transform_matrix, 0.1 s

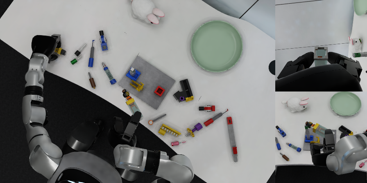R 252 -15 281, 99 12 -1, -2 10 -100, 23, tips -10 59 134, -11 91 131, -47 33 64. L 310 374 11, 3 -17 -99, 98 21 0, 27, tips 5 64 124, 8 100 132, 44 39 55. Camera 242 -26 1392, 6 4 -100, 50 -87 0
right matrix: 0.123 -0.022 0.992 0.252 -0.988 0.095 0.124 -0.015 -0.097 -0.995 -0.010 0.281; gripper: 0.023; thumb: -0.010 0.059 0.134; index: -0.011 0.091 0.131; middle: -0.047 0.033 0.064
left matrix: -0.209 0.977 0.033 0.310 0.963 0.211 -0.167 0.374 -0.170 -0.003 -0.985 0.011; gripper: 0.027; thumb: 0.005 0.064 0.124; index: 0.008 0.100 0.132; middle: 0.044 0.039 0.055

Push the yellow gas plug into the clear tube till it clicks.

right gripper: 0.000; index: -0.011 0.091 0.132
left matrix: -0.199 0.979 0.031 0.311 0.964 0.201 -0.173 0.371 -0.176 -0.005 -0.984 0.009; gripper: 0.024; thumb: 0.006 0.064 0.124
